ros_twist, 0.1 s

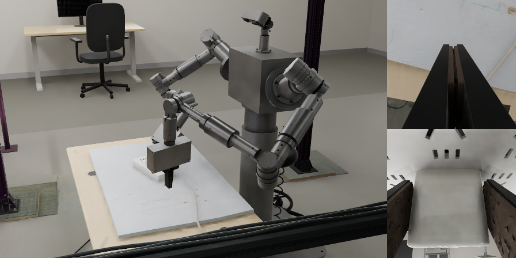R 406 -123 55, 68 22 -70, -30 95 0, 47. L 452 271 138, 0 -15 -99, -97 -25 4, 0. Camera 850 1614 851, -32 -88 -34, -94 34 0

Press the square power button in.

right_twist: {linear: {x: 0.000, y: 0.000, z: 0.000}, angular: {x: 0.00, y: 0.00, z: 0.00}}
right_gripper: {position: 0.002}
left_twist: {linear: {x: -0.072, y: -0.391, z: -0.157}, angular: {x: -0.95, y: -0.10, z: -0.41}}
left_gripper: {position: 0.000}
